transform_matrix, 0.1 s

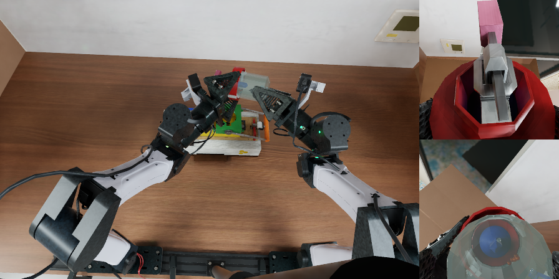R 364 -88 318, 60 77 21, 62 -28 -73, 85. L 382 -26 309, 70 -70 17, -6 17 98, 80. Camera -32 33 836, 45 0 -89, 3 -100 2
right matrix: 0.511 0.618 0.598 0.364 -0.567 -0.280 0.775 -0.088 0.646 -0.734 0.207 0.318; gripper: 0.085
left matrix: 0.713 -0.060 0.699 0.382 0.697 0.173 -0.696 -0.026 -0.079 0.983 0.165 0.309; gripper: 0.080

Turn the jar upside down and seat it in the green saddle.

right matrix: 0.498 0.609 0.618 0.373 -0.581 -0.295 0.759 -0.087 0.644 -0.737 0.207 0.318; gripper: 0.086
left gripper: 0.069
